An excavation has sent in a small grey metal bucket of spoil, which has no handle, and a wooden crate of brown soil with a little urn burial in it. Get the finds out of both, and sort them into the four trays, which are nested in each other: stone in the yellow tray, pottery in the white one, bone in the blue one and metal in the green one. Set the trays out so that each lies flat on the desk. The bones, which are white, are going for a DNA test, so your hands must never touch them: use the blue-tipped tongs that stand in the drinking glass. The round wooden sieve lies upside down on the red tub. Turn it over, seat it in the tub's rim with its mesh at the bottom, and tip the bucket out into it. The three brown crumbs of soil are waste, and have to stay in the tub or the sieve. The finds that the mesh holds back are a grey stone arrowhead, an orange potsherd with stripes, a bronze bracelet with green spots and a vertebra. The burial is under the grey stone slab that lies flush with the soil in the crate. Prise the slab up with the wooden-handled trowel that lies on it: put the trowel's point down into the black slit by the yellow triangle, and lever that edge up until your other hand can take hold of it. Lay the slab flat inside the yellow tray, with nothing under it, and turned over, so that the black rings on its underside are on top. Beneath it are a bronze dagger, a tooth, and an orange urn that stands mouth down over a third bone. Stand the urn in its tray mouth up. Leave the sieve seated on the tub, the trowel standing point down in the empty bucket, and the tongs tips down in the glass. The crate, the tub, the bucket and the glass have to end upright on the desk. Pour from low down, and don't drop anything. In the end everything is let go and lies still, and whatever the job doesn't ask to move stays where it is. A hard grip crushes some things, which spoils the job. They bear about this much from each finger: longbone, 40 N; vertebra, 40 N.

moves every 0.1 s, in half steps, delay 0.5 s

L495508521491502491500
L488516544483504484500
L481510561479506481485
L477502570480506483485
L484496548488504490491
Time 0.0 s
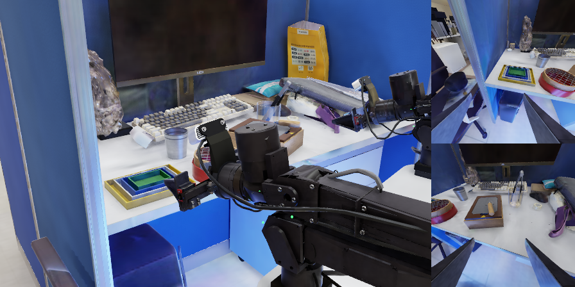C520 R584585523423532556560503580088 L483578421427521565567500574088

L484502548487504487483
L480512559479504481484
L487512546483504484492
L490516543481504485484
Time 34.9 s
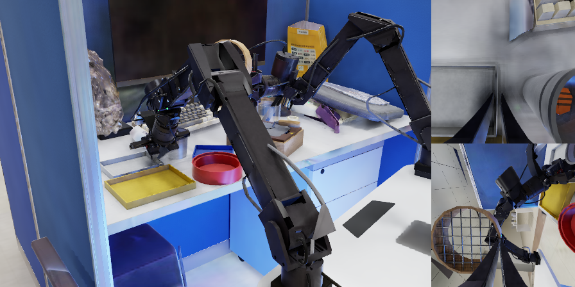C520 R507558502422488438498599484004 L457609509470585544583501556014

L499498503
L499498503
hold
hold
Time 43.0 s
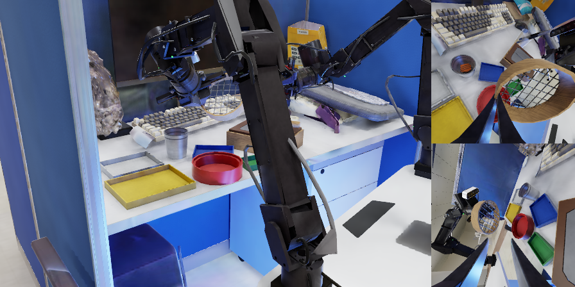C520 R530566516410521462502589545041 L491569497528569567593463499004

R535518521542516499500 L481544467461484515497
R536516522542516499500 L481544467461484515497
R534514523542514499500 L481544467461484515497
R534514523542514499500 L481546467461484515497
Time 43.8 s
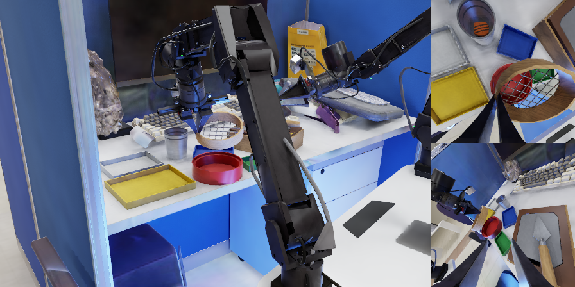C520 R543573523407535496516554583041 L487585489505596529596488523004

R533510522540514500500 L491498491
R528510520536514500500 L491496491
R521508516527510500500 L491498491
R512508510517506498500 L489498492
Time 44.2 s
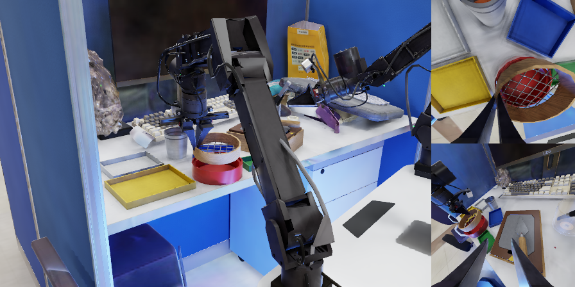C520 R549577527407535514525530592041 L486594485498599510596499530004

R507510505508502498500 L492498493
R506514504 L494498496
R505516502501502497500 L496498497
R505516502503502496500
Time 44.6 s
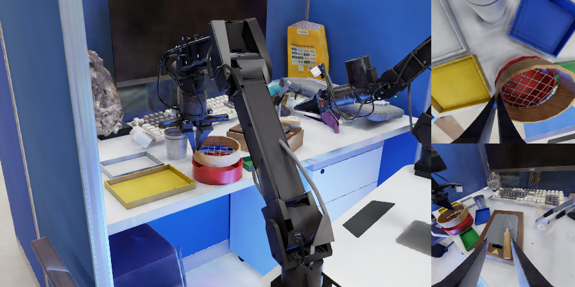C520 R555580531409531529533508594041 L486595485498600509595499530004

R505516502
R504512503
R501504502
hold
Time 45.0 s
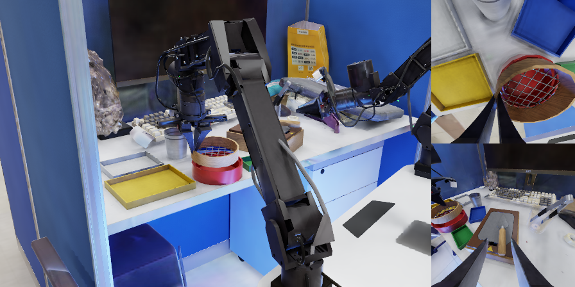C520 R557582532411530533535502594041 L485595484498600508595500531004

hold
hold
L505508502503500501497
L510516506504500500497
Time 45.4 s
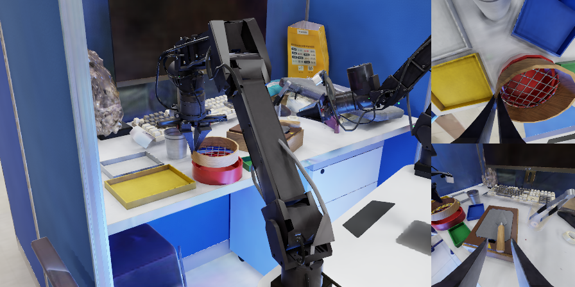C520 R557584532411531534536500593041 L485595484498600508595500531004

L509514509
L506510508
L503510505
L503510501
L505508497
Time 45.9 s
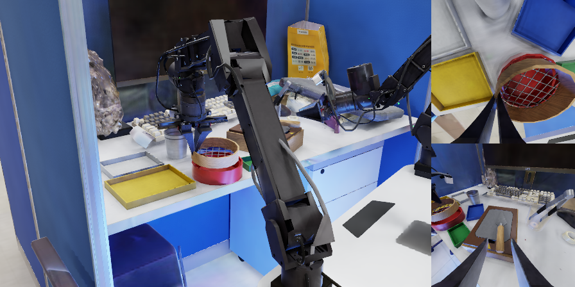C520 R557584532411531535536500593041 L485596484498600508595500531004

L506510495499502498497
L506512490495502498497
L505514493489502496497
L505516493486502494497
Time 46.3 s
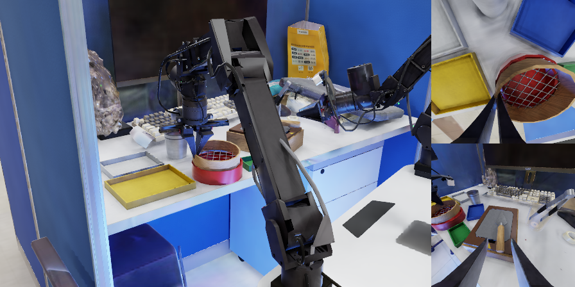C520 R557584532411531534536500593041 L486598484497600509595500531004

L504518496484500495497
L504518496484500495497
L504516496487500497514
L504516496492502497513
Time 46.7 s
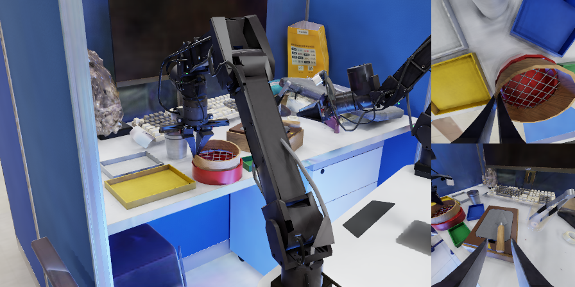C520 R557584532411531534536500593041 L486597484497599510595500531004

L504514496495502498509
L504508498
L502508499
L502506499
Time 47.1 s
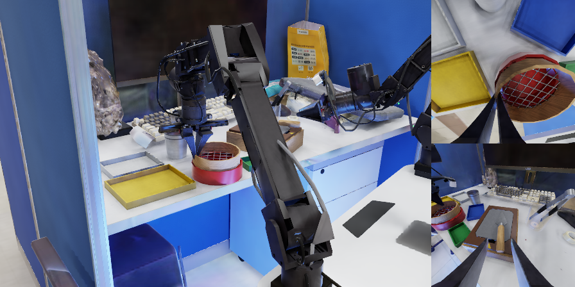C520 R557584532411531534536500593041 L486598484499600503595500531005

L502504499
hold
hold
hold
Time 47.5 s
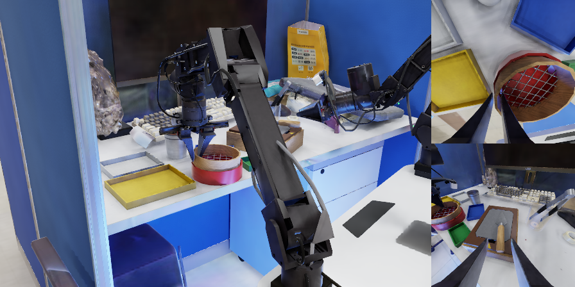C520 R557584532411531534536500593041 L487599483500600501595499531016

hold
L503502501
L508502503
L511500504
L511500504
L500500500
L492500497
L492500497
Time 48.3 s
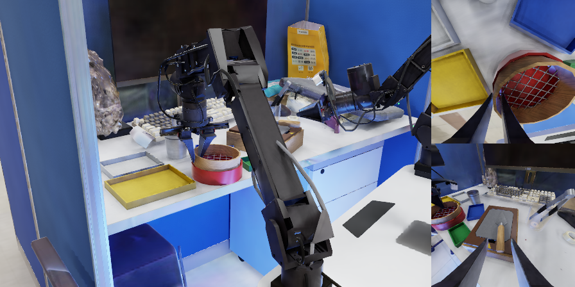C520 R557584532411531534536500593041 L487600483501600500595499531016

L495500498
hold
hold
hold
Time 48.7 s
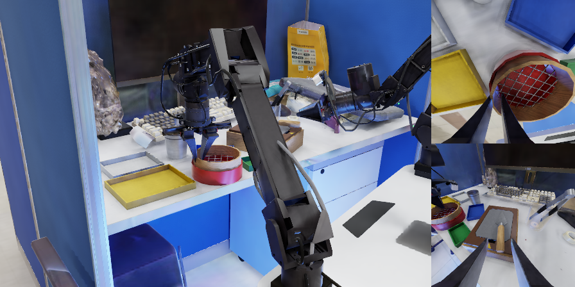C520 R557584532411531534536500593041 L488600484500600500595500530016

L498478501505500502500
L496456502511500504500
L489448510524508504500
L483452520534514501500
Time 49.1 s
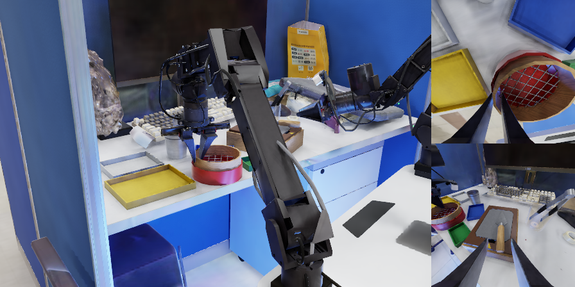C520 R557584532411531534536500593041 L487600483500600500595500531016

L479470530539520498515
L474480533540522500515
L475484535540524500522
L476482537543524501515
L479484539545526500523
L478482540545526500516
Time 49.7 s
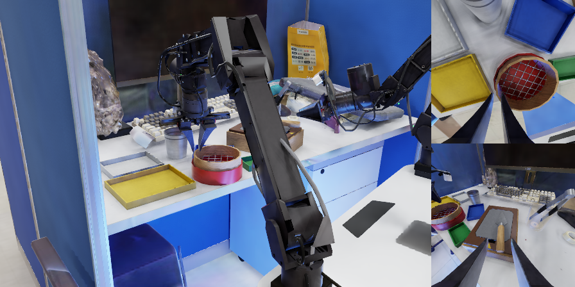C520 R557584532411531534536500593041 L486593485500599513597497525019

L478484540542526499523
L477486538542526499515
L478490537544526498522
L478496537544528498515
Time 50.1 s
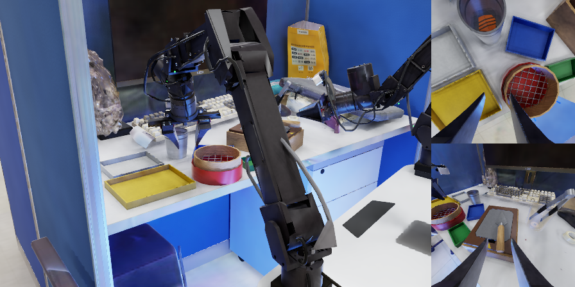C520 R557584532411531534536500593041 L481592489504594535599492512047

L478504537541528497508
L479506535541528497500
L481510534541528497500
L481510534543528497500
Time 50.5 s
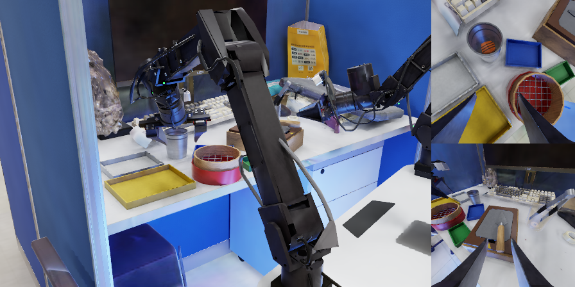C520 R557584532411531534536500593041 L477591495511583555599489495076

L489502523529520499500
L491494522526518498500
L490492525529518499500
L490502521528518497500
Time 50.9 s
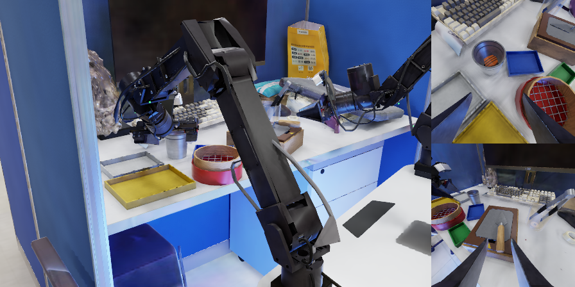C520 R557584532411531534536500593041 L472594500523568570597490478087

L493500512520514499500
L493492512518512500500
L494492514520512499500
L497498513519512497500
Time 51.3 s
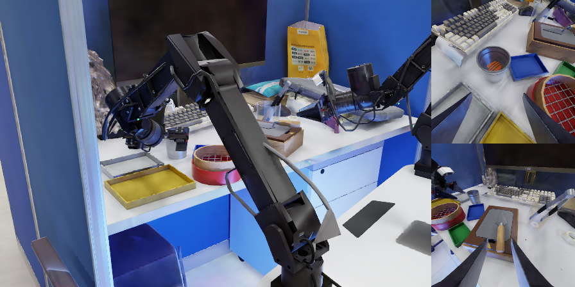C520 R557584532411531534536500593041 L469597504532556577594492466087

L496498511517512498500
L495494512520512499500
L495492509515510499500
L500492504511506499500
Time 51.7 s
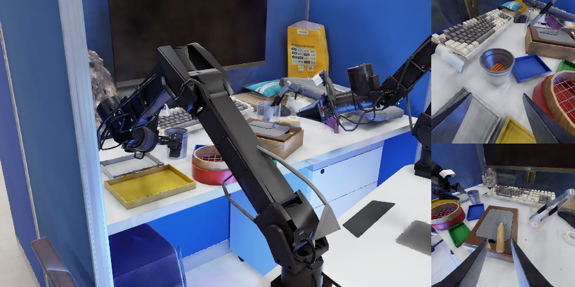C520 R557584532411531534536500593041 L466599506537548579591495460087

L503488501506504499500
L503488501506504499500
L503488501506504499500
L504488503506504499500
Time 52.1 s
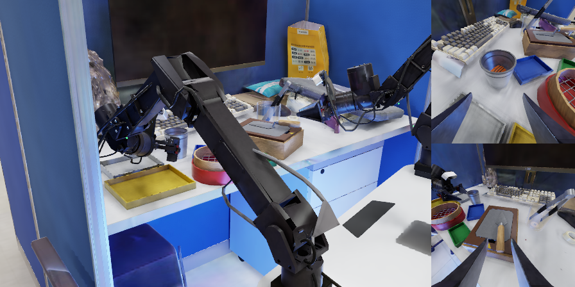C520 R557584532411531534536500593041 L466600508543541580589497455087

L503492501
L501494502
hold
hold
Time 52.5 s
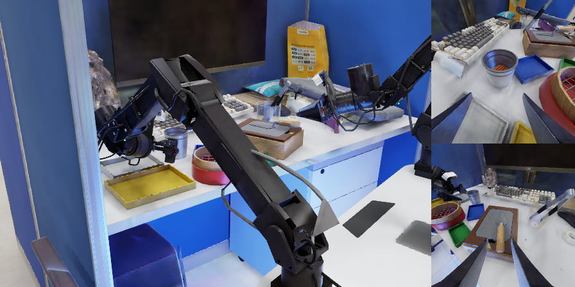C520 R557584532411531534536500593041 L465600508543540581589497454087

hold
L507496514
L515494530
L528494553
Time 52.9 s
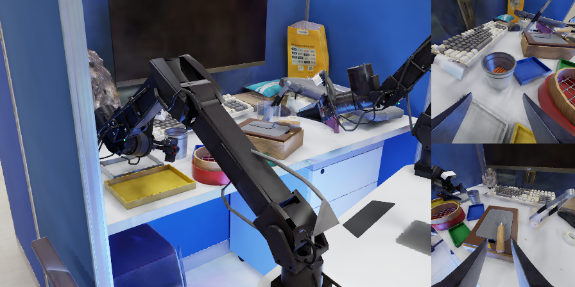C520 R557584532411531534536500593041 L465599508544538581588498453087

L536502565
L524506548496496500500
L514508538496494500500
L512508537496494500500
L503510525496494502460
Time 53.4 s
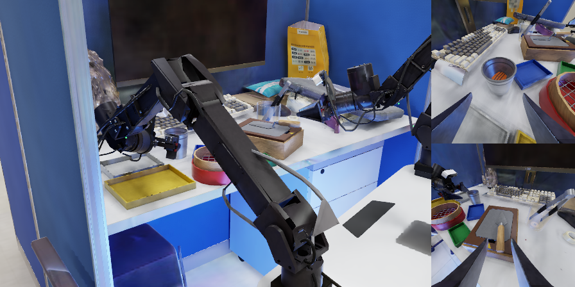C520 R557584532411531534536500593041 L467597512545537581588500452087

L501508511496496500460
L497506504498498501460
L496506502498498501460
L496506502498496501460
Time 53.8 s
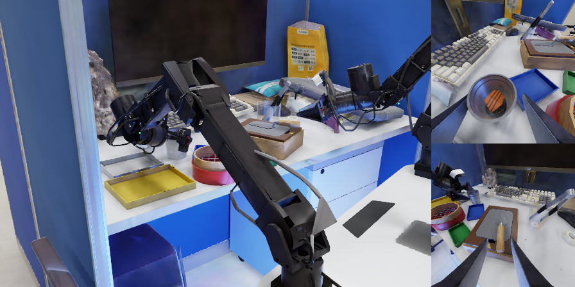C520 R557584532411531534536500593041 L473597521546537581587499451087

L496506500497496499460
R491508504 L496484500501498502490
R481518507 L496462502503498505490
R474520511504500500500 L496440500505498506490
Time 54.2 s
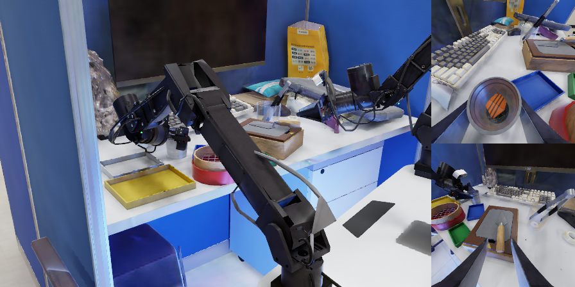C520 R557584532411531534536500593041 L474598523545537581588499452066

R473514513505500502500 L498422501511500508490
R475510512506500504500 L504418503514502506490
R480508510 L504430503513502505490
R484504508 L505446502511502504490
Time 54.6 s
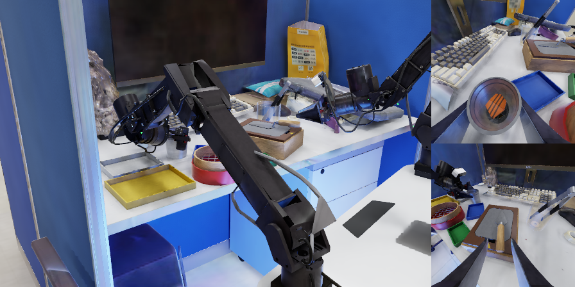C520 R557586532411532534536501593041 L473598523544538581588499452066

R486502507 L505450502509504505490
R489504505 L504452503509504505490
R491504504 L505454502509504505490
R491502504 L505454502511504504490
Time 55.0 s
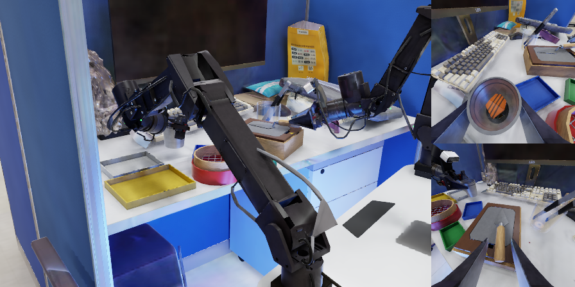C520 R552590534411532533535500594041 L472589523542537583589503454066

R491502504 L506452504511502504490
R494504505 L506452504511502504490
R494504505503502501500 L506456504509504505490
R495500503503502501460 L504464503509504505490
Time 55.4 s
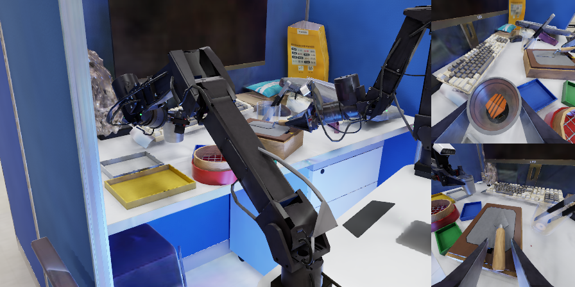C520 R550592535411531534535499594041 L472585523541537583589504454066

R496496502503500501460 L505470502508504503490
R499496503503500501473 L505472502508502503490
R498498501502500499484 L505474502508502503490
R498496501500500500484 L504472503508504503490
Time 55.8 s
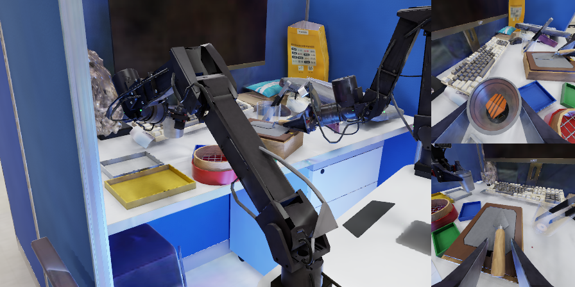C520 R549593535411531534535499594041 L472582523541536584589506454066

R498498501500500500484 L504470503508504503490
L505474502505504502490
L506484499
L504492500
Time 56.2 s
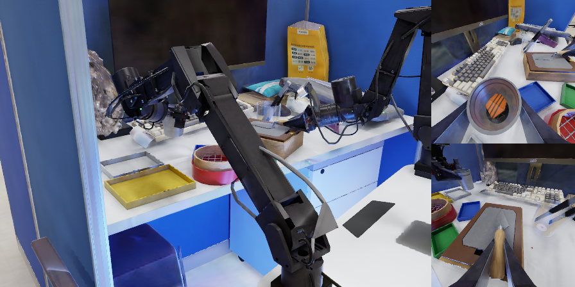C520 R548593536411531534535498593017 L472581523541536584589507454066

L504498498
L502500499
hold
hold
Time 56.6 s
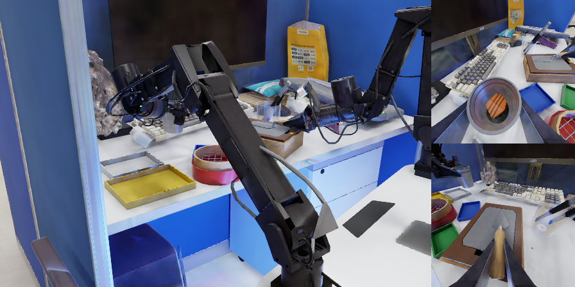C520 R548593536411531534535498594017 L472578524541534585588509454066

hold
hold
R504478498 L514496488496494491490
R504456496503502501490 L529494477488488481490
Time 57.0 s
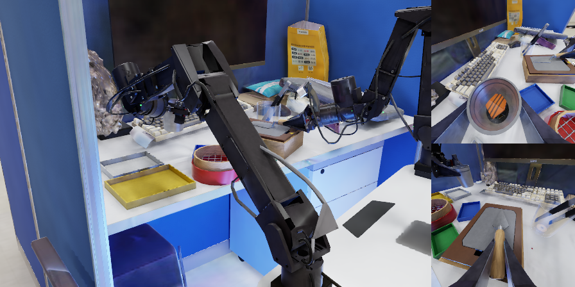C520 R548593536411531534535498594017 L473577523542534585588509453066

R508450489495504489490 L538488472483484475490
R513462482485508474490 L539488472480480474490
R521474479479510461490 L538492468479478470490
R524488477474510457490 L538496468479476470490
R527490478474510457490 L536496469476476470490
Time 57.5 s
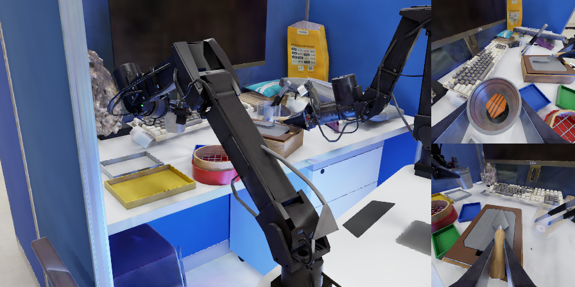C520 R548590536411530535536497593017 L475577521542534584589505454066

R526486476475510459490 L536496469476476470490
R526482476476510461490 L538496468476476470490
R528480475476510461490 L539500465476476470490
R528478475478510460490 L539498467478478469490
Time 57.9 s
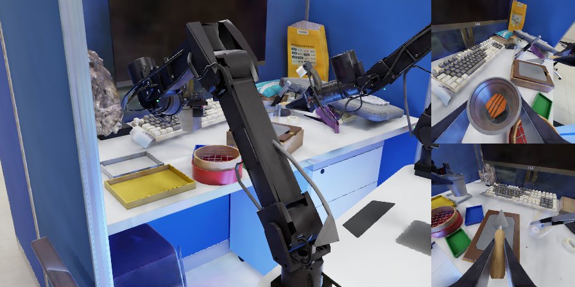C520 R550579533417543536539498592017 L484574515540537584592484463066

R528480475478510460490 L538498468478478469490
R529480477478510460490 L535500467476476470490
R530478476476510461490 L537500466476476470490
R530480474476510461490 L539502465474476470490
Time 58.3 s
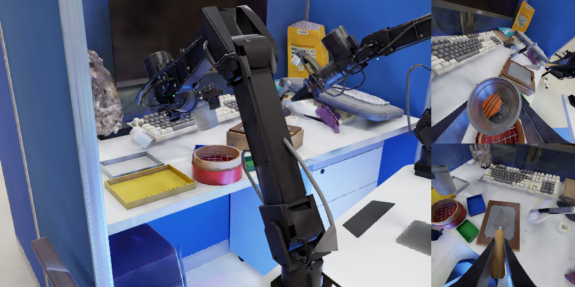C520 R553573529432565533543501590017 L493572508538541583590462478066

R528482475478510460490 L539504465474476470490
R522494482486508471490 L521508479481482480490
R521510488488506475490 L515512481484484481490
R513516491488504475490 L514514479482484482490
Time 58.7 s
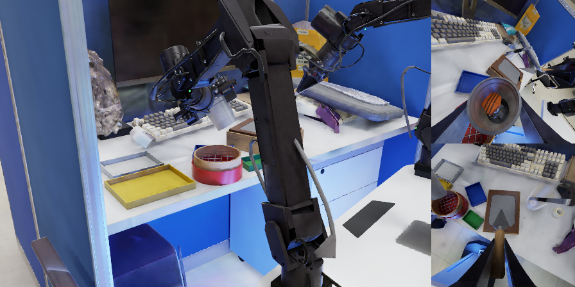C520 R556566525450582526548501588017 L502569501537544582582444493066

R510516493488504475490 L519512479482484482490
R510512493491504482490 L510510488488488488490
R509516496494502487490 L502520495488490493490
R507518496496502491490 L496526497488492495490
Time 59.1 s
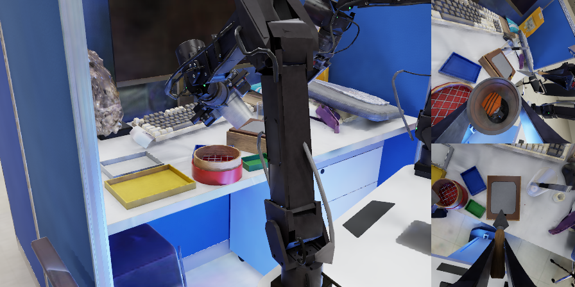C520 R559562521467593519552501585017 L509568496536547580573432508066

R504520498497500490490 L496528497489494496490
R504522500497500490490 L496528497489494496490
R504522500495500489490 L496532497489494496490
R504520500496502491490 L496534497489494496490
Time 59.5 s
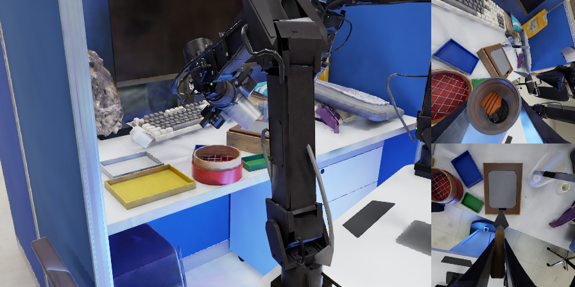C520 R559564520478597514554500584017 L513568493536549579565426516066

R506516499496502491490 L497530499489494496490
R506508499499500494490 L496524500493494499490
R508506498 L496520500493496499490
R505504497 L494518501494496501490
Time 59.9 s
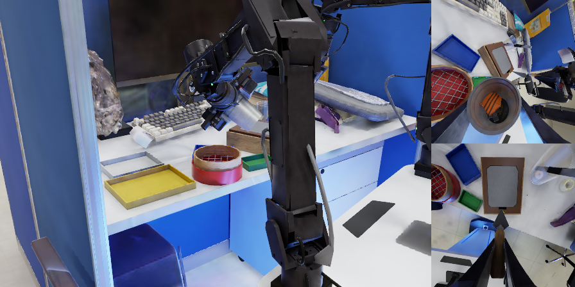C520 R559567520482598512554499584017 L514569492537551578563425519066

R505504497 L492516502496496500490
R508502498 L492516502496496500490
R506502499 L495512503
R504502500 L495506503
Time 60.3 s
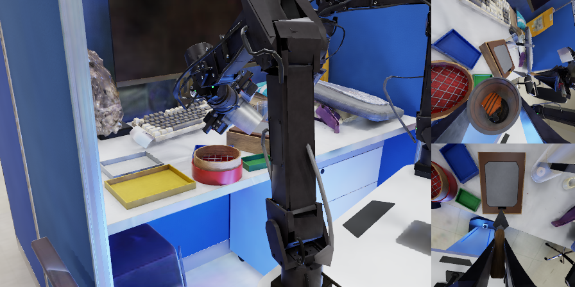C520 R559569521484598511554499584017 L514571491537552577562424522066

L496502502
hold
hold
hold
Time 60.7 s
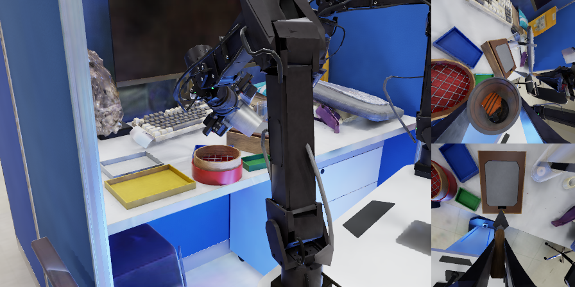C520 R559569520485598511554499584017 L514573491537554576562425524066

hold
L497512504495492489490
L495524507488484477490
L495534509485478470490
L497538508483476466490
L495536509482476464490
L494534510482476464490
